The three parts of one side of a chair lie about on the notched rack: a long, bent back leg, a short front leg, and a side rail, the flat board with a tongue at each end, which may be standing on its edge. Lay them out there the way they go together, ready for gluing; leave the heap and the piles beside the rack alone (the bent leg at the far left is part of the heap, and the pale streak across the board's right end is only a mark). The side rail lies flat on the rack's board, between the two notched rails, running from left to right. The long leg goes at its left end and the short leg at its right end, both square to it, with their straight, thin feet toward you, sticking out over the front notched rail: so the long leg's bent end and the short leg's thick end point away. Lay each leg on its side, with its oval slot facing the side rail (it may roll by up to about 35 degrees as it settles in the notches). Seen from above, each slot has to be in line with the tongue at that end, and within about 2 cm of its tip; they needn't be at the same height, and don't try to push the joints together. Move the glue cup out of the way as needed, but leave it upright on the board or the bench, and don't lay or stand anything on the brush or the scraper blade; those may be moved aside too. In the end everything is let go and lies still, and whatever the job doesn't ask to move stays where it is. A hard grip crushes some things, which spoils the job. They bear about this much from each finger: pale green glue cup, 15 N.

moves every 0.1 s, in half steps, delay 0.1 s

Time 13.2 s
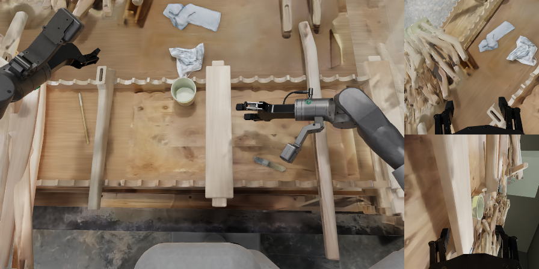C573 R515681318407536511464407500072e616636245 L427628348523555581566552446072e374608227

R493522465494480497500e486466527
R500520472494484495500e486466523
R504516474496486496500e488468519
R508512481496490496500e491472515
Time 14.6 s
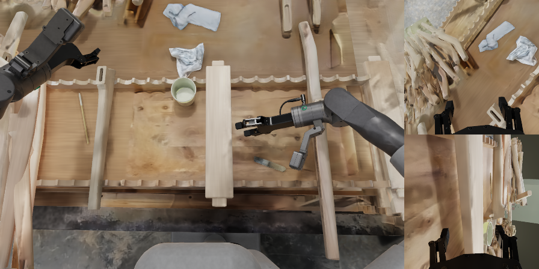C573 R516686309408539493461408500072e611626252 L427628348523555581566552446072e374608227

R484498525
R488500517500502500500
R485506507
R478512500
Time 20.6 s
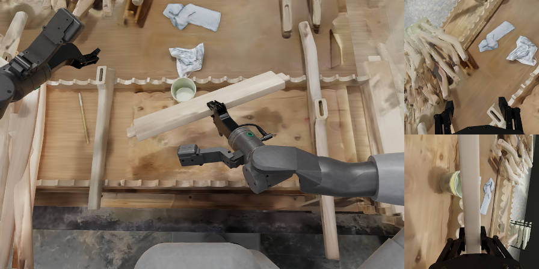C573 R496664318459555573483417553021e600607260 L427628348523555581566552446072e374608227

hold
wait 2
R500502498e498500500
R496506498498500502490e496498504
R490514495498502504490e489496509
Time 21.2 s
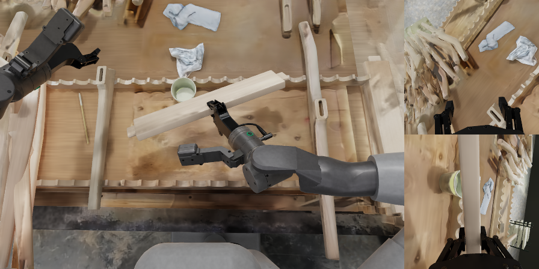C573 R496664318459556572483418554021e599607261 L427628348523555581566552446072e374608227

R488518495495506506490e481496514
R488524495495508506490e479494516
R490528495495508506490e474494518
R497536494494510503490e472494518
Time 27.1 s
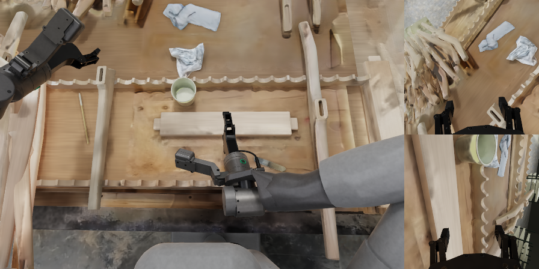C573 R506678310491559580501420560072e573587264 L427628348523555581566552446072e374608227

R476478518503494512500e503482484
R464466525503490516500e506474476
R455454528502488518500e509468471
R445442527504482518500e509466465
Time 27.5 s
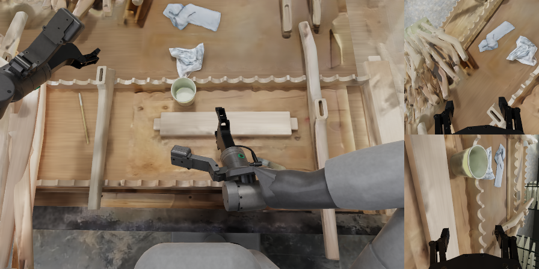C573 R498673313478558579505420560072e574582260 L427628348523555581566552446072e374608227

R440434525505476516500e509462461
R438430517505470512500e510462457
R443428509505466508500e510464453
R452434500506466503500e510466453
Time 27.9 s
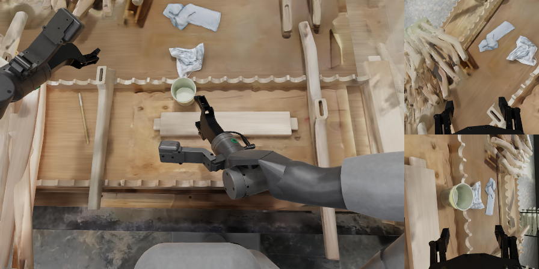C573 R484660315455553572499419559072e576576253 L427628348523555581566552446072e374608227

R462440493506468497500e510472457
R473450488507470493500e509476461
R485458491507476491500e507480466
R493470493505484490500e504486474
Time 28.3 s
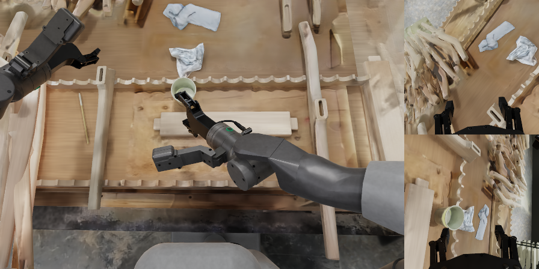C573 R477651312443554562482418554072e577571245 L427628348523555581566552446072e374608227

R496480498503490494500e503492484
R500490500e503498492
R502496502
hold
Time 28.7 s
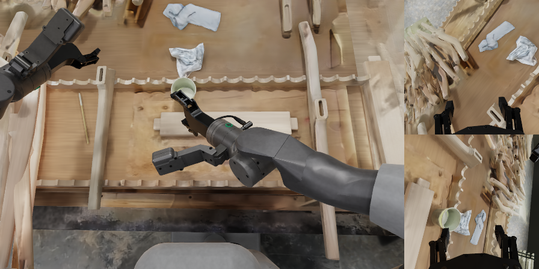C573 R477649312441555560477418553072e578569242 L427628348523555581566552446072e374608227

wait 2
R498498500500498502500e504502502
R492494497500492502500e508506503
R488494495498486502500e514510505
R485490493496480502500e521514508
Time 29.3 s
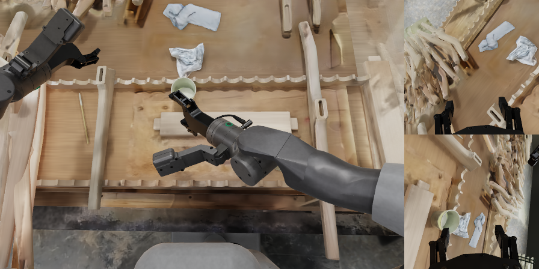C573 R475647311437554556475418551072e580570243 L427628348523555581566552446072e374608227

R489492491494472499500e527518510
R497494490496466498500e531522511
R517502491497466492500e535526511
R537514493497464484500e539530509
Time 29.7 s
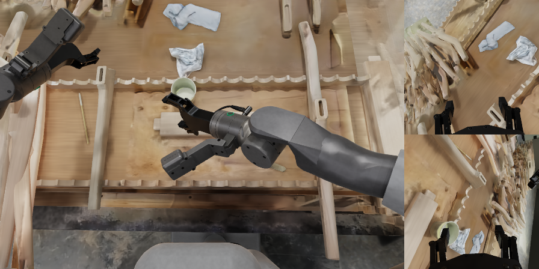C573 R475647307428559538459421545072e585574244 L427628348523555581566552446072e374608227

R560526497500462478500e541534510
R588542504503464470500e541536508
R615556512503466462500e542538506
R643566520504468456500e540538503
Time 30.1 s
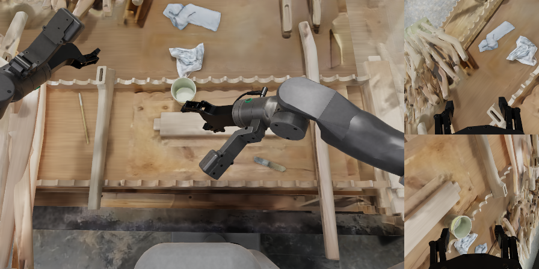C573 R492655306436574519431433527072e594581246 L427628348523555581566552446072e374608227

R666572529504474450500e540538501
R684572532503478446500e538538499
R694566531501480446500e534536499
R696558529501486448500e532534497
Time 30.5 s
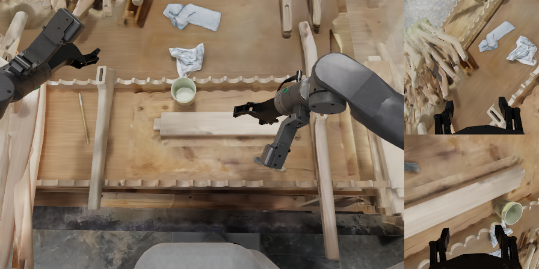C573 R530670312468594511406466510072e601588246 L427628348523555581566552446072e374608227

R689546524500490450500e529532494
R669534519500492456500e522526496
R639522514499494462500e518522496
R606514507496496472500e512516499
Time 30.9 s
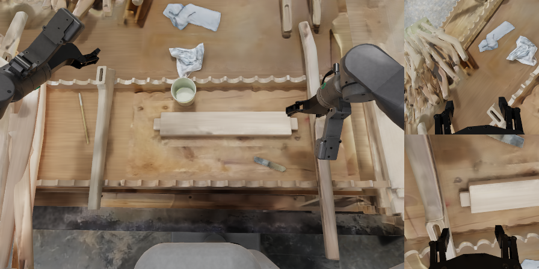C573 R566677316501599511400500503072e606593245 L427628348523555581566552446072e374608227

R560508505497498486500e506510501
R524504502e504504500
R506504499
R502502498
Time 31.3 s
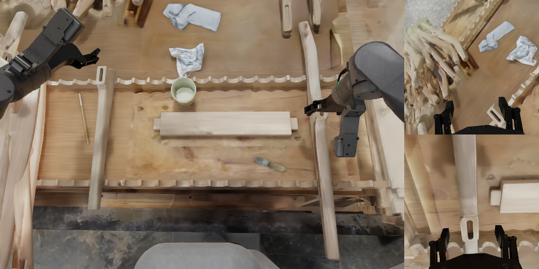C573 R574678317506599510400506502072e607595244 L427628348523555581566552446072e374608227

hold
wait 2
R502514500500500498484
R504526500500500500484
R500532498498500502490
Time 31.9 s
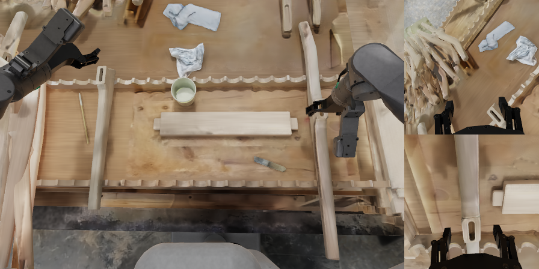C573 R574680317507599510400507502058e607596245 L427628348523555581566552446072e374608227

R502530500
R502530502e511530509
R502530502e511534507
R500530500
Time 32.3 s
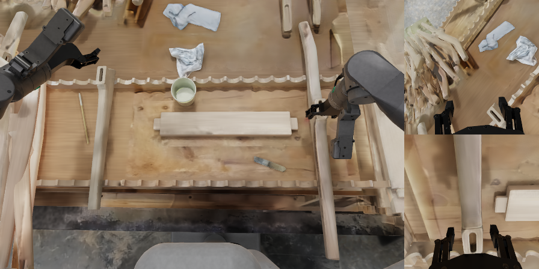C573 R575686317507599510400507502057e609600246 L427628348523555581566552446072e374608227

R500522500
R498514500
R498510502
R498504502500500500460
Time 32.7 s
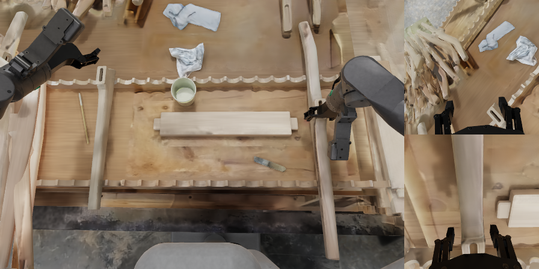C573 R575690317507599509400507502057e609603247 L427628348523555581566552446072e374608227

R498502502500500500460
R500500502500500500460
R500500502500500500471
R500500502500500500471
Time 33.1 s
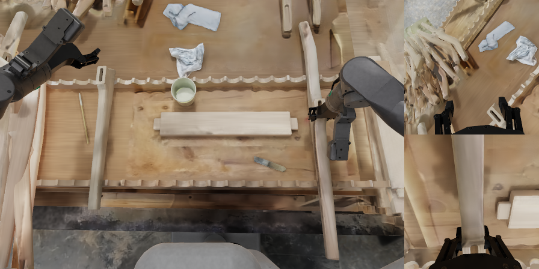C573 R575690317507599509400507502029e609602247 L427628348523555581566552446072e374608227

R500500502500500500471
R500476502
R500454500
R499424506
R501408510
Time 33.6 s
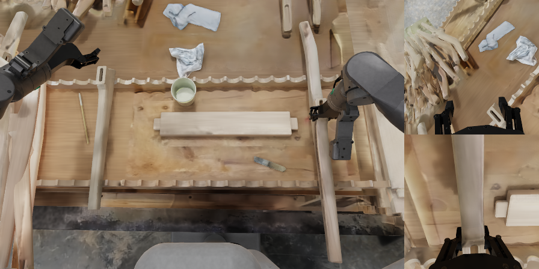C573 R575683316506600507400506502029e608599246 L427628348523555581566552446072e374608227

R501406510
R503410508
R503444508
R503476508
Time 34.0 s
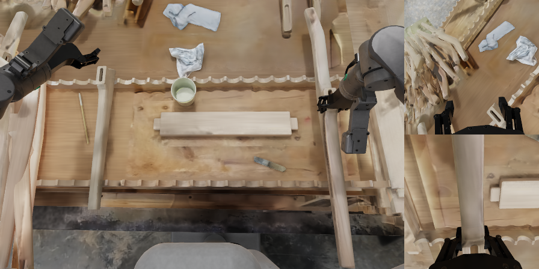C573 R575668317507599508400506502029e606593244 L427628348523555581566552446072e374608227

R502494502
R502494502
R502494502
R502494502
R500496502
hold
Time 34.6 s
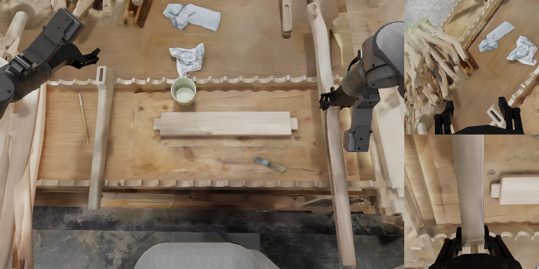C573 R575668317507599509400507502029e606592244 L427628348523555581566552446072e374608227

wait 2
R489498507502498502490e497502506
R460500525503496508490e488504521
R416506547507492515490e476510542
R370510563510488523490e465520561
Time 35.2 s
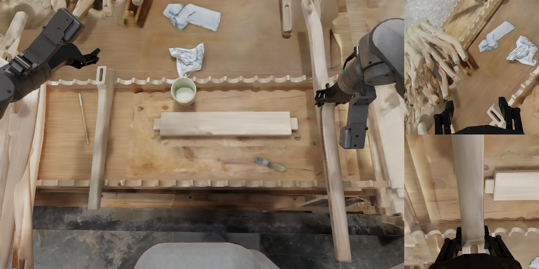C573 R567667323502599512400502499029e603594248 L427628348523555581566552446072e374608227

R326512567509486533490e455534574
R288512564508482543490e447548582
R258510553507480555490e440564585
R244500538503482562490e437578581
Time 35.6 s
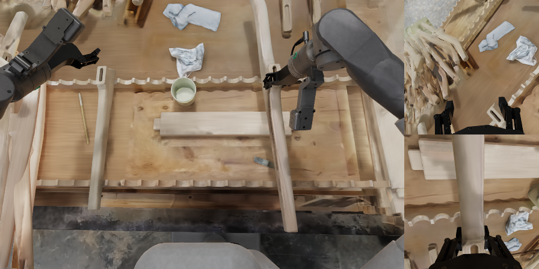C573 R525668336471594519405473485029e593603262 L427628348523555581566552446072e374608227

R245488522498486568490e433590574
R260472511494490572490e433598560
R291462504492492572490e436600547
R329454501490498565490e443594533
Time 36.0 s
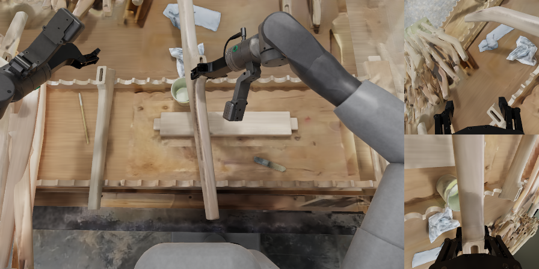C573 R477662340429569514430432478029e581619274 L427628348523555581566552446072e374608227

R371456503487502557490e452582522
R411462504488502545490e461564513
R451478504492502527490e475540506
R480490502495500512490e490518501
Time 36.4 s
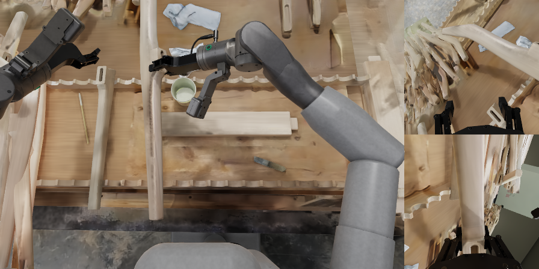C573 R458655341412545512453413484029e573631278 L427628348523555581566552446072e374608227

R492494499
R496496500
R496496498
R496496498
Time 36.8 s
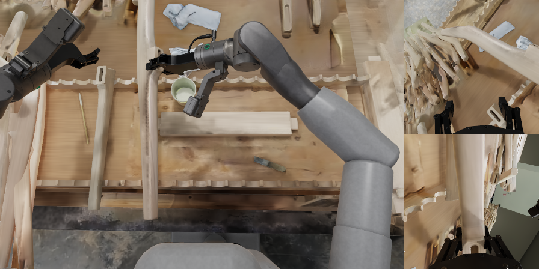C573 R457655341411544511454412485029e572633278 L427628348523555581566552446072e374608227

R496496498
R496496498
R498498498
R498498500
R487518489498502504490e504512498
R461568460493502511490e508540495
R437626416486502517490e511570487
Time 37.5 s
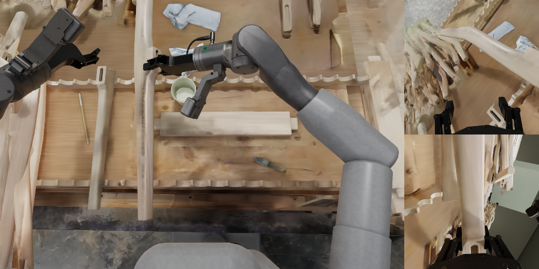C573 R453657339409539512460410486029e572637278 L427628348523555581566552446072e374608227

R428654381482500521490e512584481
R437630368484498521490e510578477
R463584398489498513490e508554481
R488536451494498505490e505524490
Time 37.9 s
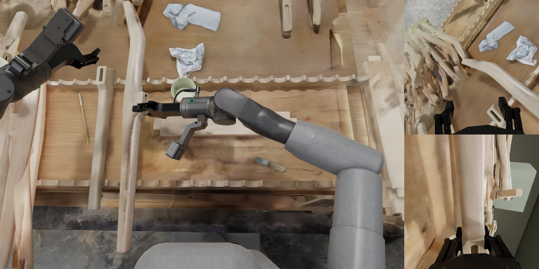C573 R441682317404527509472404496029e574649275 L427628348523555581566552446072e374608227

R499508490
hold
hold
hold
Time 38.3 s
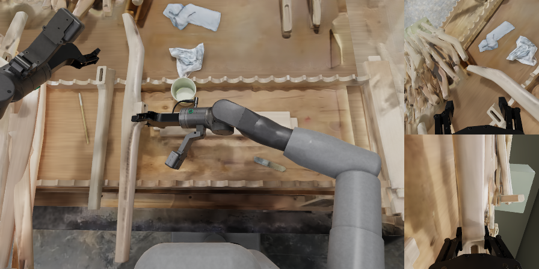C573 R441683316404527509473404497029e575651274 L427628348523555581566552446072e374608227

hold
R500504500
R502506500
R500508498
R500510496
R500510498
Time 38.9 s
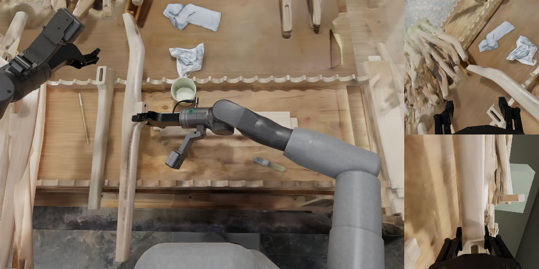C573 R441683316404526509473404497029e575652274 L427628348523555581566552446072e374608227

R500510498
R500508498
R500508496
R500510496
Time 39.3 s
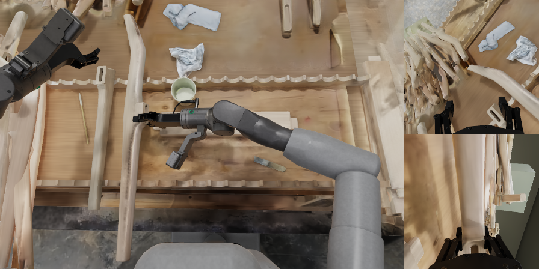C573 R441685316404526509473404497029e575652274 L427628348523555581566552446072e374608227

R500510496
R500510496
R498506498
R500508498
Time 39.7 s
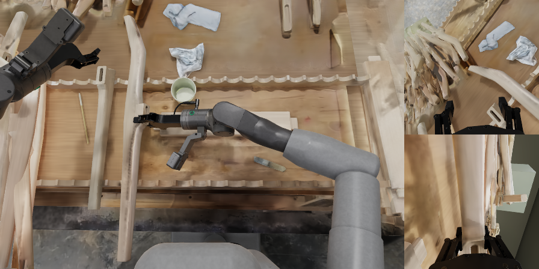C573 R441686316404527509473404497029e575653273 L427628348523555581566552446072e374608227

R500508496498500500490
R500510496
R500510498
R500510498
